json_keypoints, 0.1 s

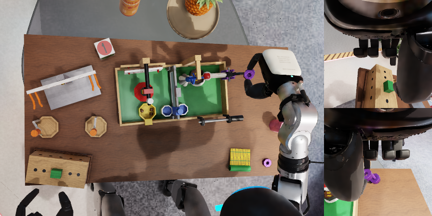R 383 -195 276, 2 -1 -100, -99 12 -2, 25, tips -30 -75 204, -28 -117 214, -11 -72 124, 12 -75 124, 33 -86 130. L 68 334 306, 70 -10 -71, 15 99 0, 47, tips 3 71 202, 4 136 209, 10 76 122, 32 81 120, 54 87 122. Camera 314 189 1016, -4 -18 -98, 3 -98 18
{"right": {"points": [380.6, -194.2, 396.5, 405.3, -197.7, 276.9, 360.2, -192.2, 276.1], "thumb": [-29.8, -75.0, 204.4], "index": [-27.9, -117.2, 213.9], "middle": [-11.0, -71.5, 124.2], "ring": [12.1, -75.4, 124.0], "little": [32.5, -85.6, 130.3]}, "left": {"points": [-16.0, 346.8, 391.0, 72.9, 367.4, 306.2, 63.1, 301.0, 306.3], "thumb": [3.3, 71.0, 201.6], "index": [4.4, 135.7, 209.3], "middle": [9.9, 76.1, 121.8], "ring": [32.2, 80.5, 120.1], "little": [53.6, 86.6, 121.6]}}

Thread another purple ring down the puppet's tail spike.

{"right": {"points": [385.2, -198.0, 409.6, 402.1, -202.3, 290.5, 382.3, -199.7, 289.2], "thumb": [-29.8, -74.5, 204.6], "ring": [12.1, -75.5, 123.8]}, "left": {"points": [-15.9, 346.8, 391.0, 73.4, 370.0, 306.2, 62.7, 298.3, 306.3], "thumb": [3.3, 71.1, 201.6], "index": [4.4, 135.2, 209.2]}}
